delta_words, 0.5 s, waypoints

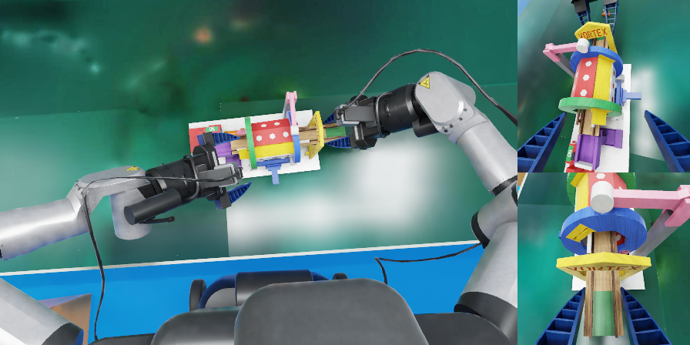R 175 947 243, -65 75 -7, -10 0 99, 45. L -44 885 159, 69 63 36, 25 26 -93, 102. Camera 1071, 0 99 15, 100 0 0

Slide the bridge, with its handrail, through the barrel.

R right 3 down 4 away 1 tipleft 1 close 45 L right 0 tipaway 0 open 1
